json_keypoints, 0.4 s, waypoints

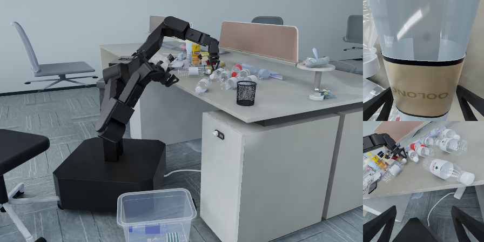R 313 -269 853, 53 80 -27, 63 -59 -51, 78. L 513 299 777, 6 -9 -99, -16 98 -10, 88. Camera 524 -1827 1184, -10 93 -34, 99 11 0
{"right": {"points": [248.8, -364.9, 884.8, 282.0, -239.8, 877.6, 343.7, -297.5, 827.8]}, "left": {"points": [506.0, 309.5, 896.6, 504.8, 352.0, 772.0, 521.8, 245.8, 782.5]}}

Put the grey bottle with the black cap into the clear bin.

{"right": {"points": [248.7, -364.9, 884.7, 281.9, -239.7, 877.8, 343.8, -297.7, 827.6]}, "left": {"points": [504.6, 303.7, 890.2, 501.9, 349.3, 766.4, 518.3, 241.2, 774.8]}}
